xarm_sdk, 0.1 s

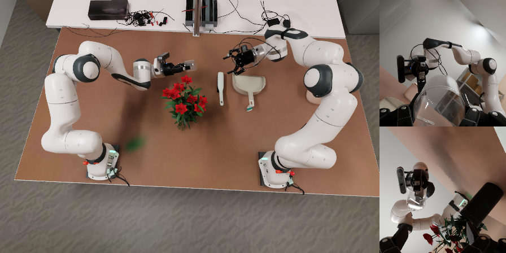R 525 -195 231, -34 92 -21, -61 -39 -69, 88. L 509 11 240, -3 -94 33, -75 24 62, 62. Camera -184 -8 1227, 31 1 -95, 5 -100 1
right.set_servo_cartesian([524.9, -195.5, 231.2, -107.2, 43.4, 8.3])
right.set_gripper_position(845)
left.set_servo_cartesian([509.1, 10.9, 240.1, 61.5, -45.4, 19.5])
left.set_gripper_position(596)

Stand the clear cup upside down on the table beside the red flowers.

right.set_servo_cartesian([533.3, -150.2, 236.9, -98.9, 43.8, 13.9])
right.set_gripper_position(846)
left.set_servo_cartesian([506.2, 10.4, 239.4, 62.2, -45.6, 18.2])
left.set_gripper_position(593)
